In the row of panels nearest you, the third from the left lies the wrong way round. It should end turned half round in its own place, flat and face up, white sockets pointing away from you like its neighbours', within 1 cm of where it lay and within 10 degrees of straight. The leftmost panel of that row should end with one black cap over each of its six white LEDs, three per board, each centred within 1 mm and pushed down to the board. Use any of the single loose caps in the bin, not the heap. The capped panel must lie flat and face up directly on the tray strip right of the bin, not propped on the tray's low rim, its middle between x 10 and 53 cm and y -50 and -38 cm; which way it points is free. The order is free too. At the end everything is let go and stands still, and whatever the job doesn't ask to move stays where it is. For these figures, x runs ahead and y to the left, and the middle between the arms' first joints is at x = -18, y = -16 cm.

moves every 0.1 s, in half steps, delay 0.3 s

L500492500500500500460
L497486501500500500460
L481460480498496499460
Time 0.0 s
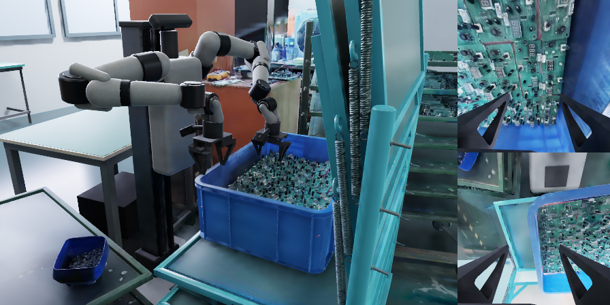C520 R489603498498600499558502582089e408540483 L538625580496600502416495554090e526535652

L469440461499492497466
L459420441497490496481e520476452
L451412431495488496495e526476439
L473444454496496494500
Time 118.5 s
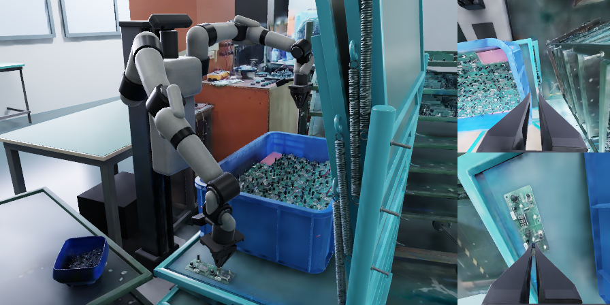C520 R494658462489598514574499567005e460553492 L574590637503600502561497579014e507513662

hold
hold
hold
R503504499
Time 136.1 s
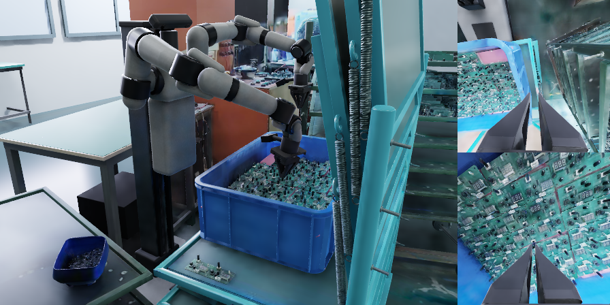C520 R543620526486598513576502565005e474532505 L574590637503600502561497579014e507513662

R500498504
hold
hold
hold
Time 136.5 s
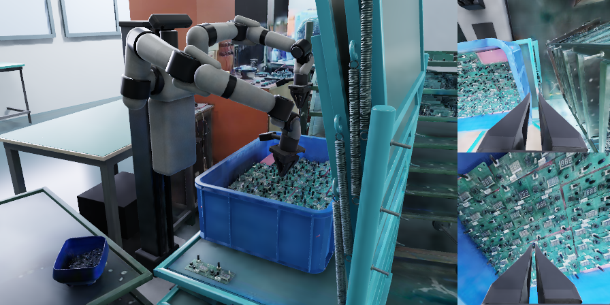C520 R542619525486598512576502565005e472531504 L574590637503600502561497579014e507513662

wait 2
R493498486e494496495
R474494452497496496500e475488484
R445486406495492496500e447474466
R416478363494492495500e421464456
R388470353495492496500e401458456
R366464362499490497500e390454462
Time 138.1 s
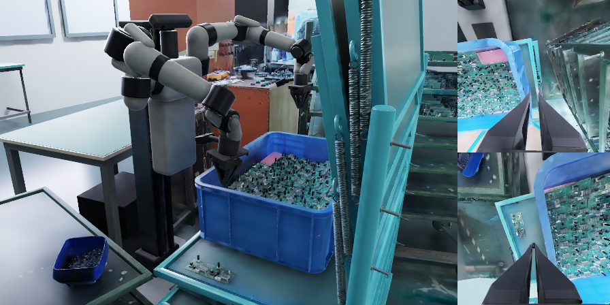C520 R497607484487598511567500574005e436516492 L574590637503600502561497579014e507513662

hold
hold
hold
hold
hold
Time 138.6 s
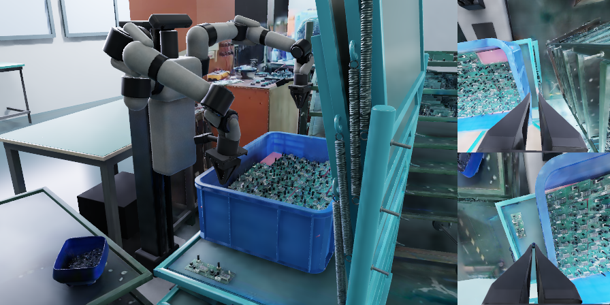C520 R497607484487598512567500575005e436516492 L574590637503600502561497579014e507513662

R498508495e503504499
R496528485e507514494
R490560473500502500500e512530488
R482590463499506502500e515546483
R477608460498504499500e516558479
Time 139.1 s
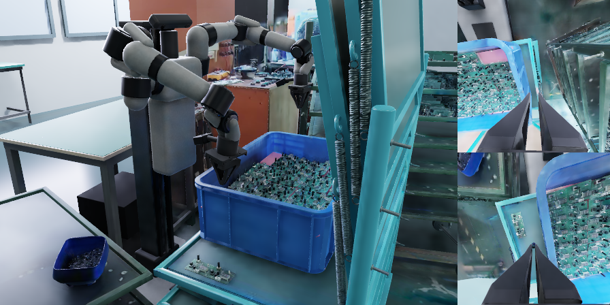C520 R496608484487599511566500575005e436517492 L574590637503600502561497579014e507513662

R472618460e516564479
R466622464501500498500e517570482
R459620470502498501500e516572485
R458610480504496502500e512568488
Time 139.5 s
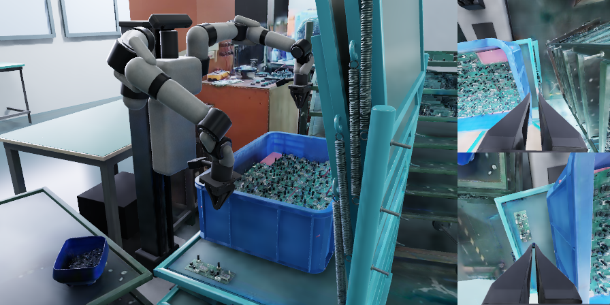C520 R492625476487599510566501575005e439525489 L574590637503600502561497579014e507513662

R463594489504496500500e508560493
R469572496503496499500e504546495
R481544498e501528498
R495520497e501514498
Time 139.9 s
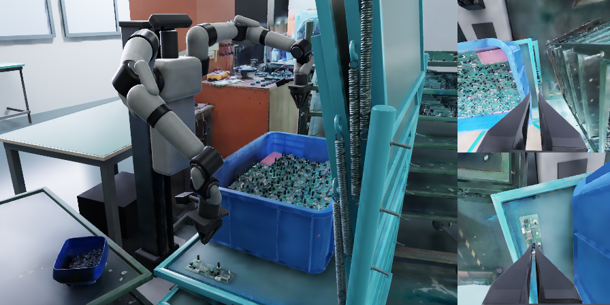C520 R483647470486599510563501577005e441537487 L574590637503600502561497579014e507513662

R502508496
R503506499
R503504499
R504504497
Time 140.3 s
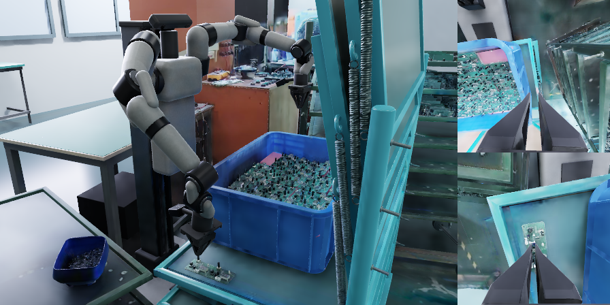C520 R479655470486598511562500579005e441542486 L574590637503600502561497579014e507513662

hold
hold
hold
hold
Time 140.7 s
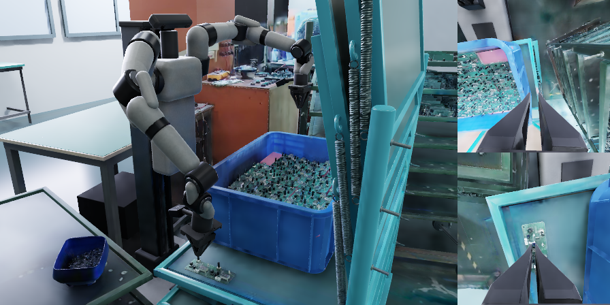C520 R479655470486598511562500578005e441543486 L574590637503600502561497579014e507513662

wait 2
R500504500
R499508502
R496510503
R496510503
R497508501
R497508501
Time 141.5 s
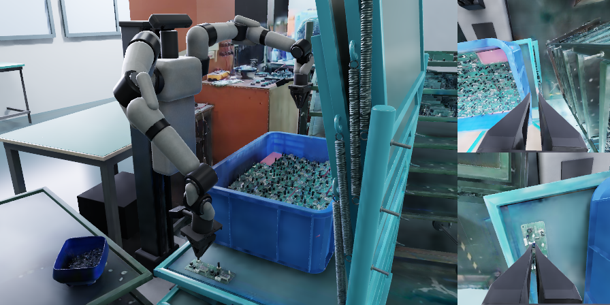C520 R480656470487599511563500578005e442543486 L574590637503600502561497579014e507513662

R497506501
R499508502
R500508500
R502510501
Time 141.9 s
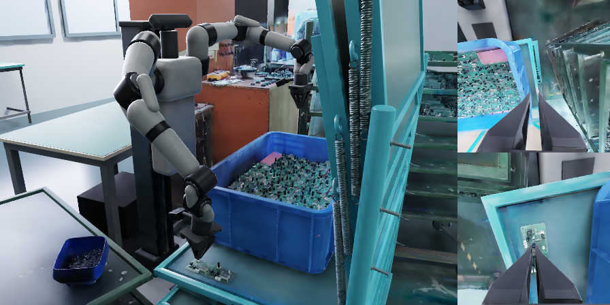C520 R479658470487599511563500578005e442544486 L574590637503600502561497579014e507513662

R500506500
hold
hold
hold
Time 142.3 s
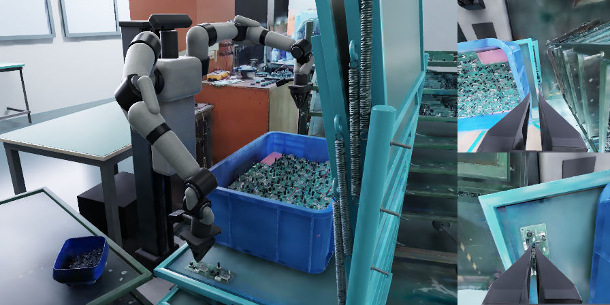C520 R479659470486598511563500578005e442545486 L574590637503600502561497579014e507513662

hold
R499504502
R499508502
R496510503
R498510504
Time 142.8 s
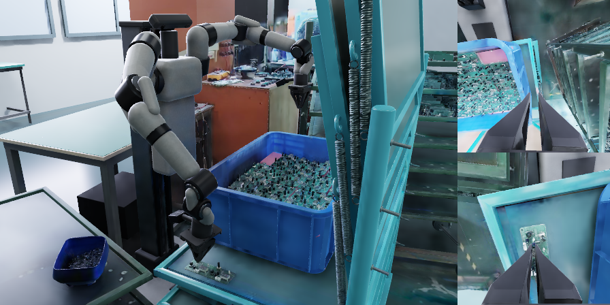C520 R479660470487599511563500578005e442546486 L574590637503600502561497579014e507513662

R499506502
R502504501
R503504499
R503504499
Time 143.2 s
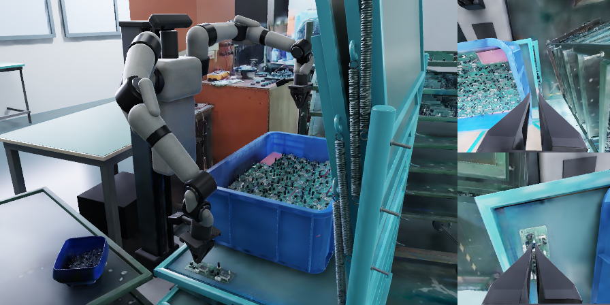C520 R479661470487598511563500578005e442547486 L574590637503600502561497579014e507513662

R502504501
hold
R502504501
R500504500
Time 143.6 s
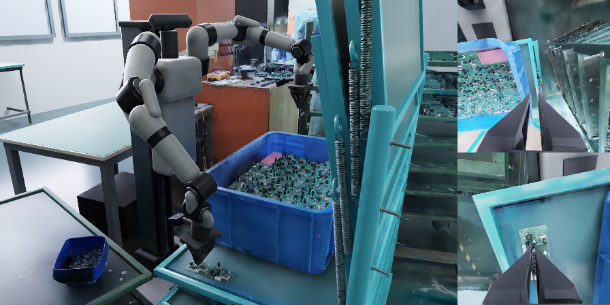C520 R479662470487599511563500578005e443547486 L574590637503600502561497579014e507513662

R499504502
R499504502
R499506502
R500500500
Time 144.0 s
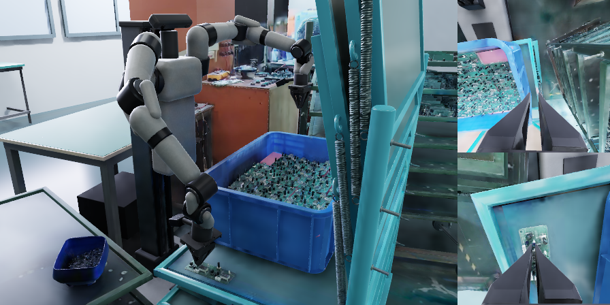C520 R479662470487599511563500578005e443548486 L574590637503600502561497579014e507513662

R500500500
hold
hold
hold
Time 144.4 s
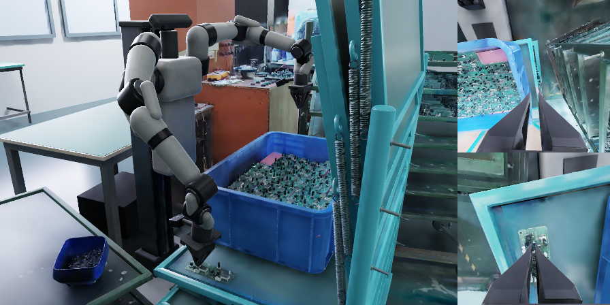C520 R479663470487599511563500578005e443548486 L574590637503600502561497579014e507513662

hold
R502494501
R502492501
R499490502
R499488497
R497492501
R494496504
R494500504
R493502501
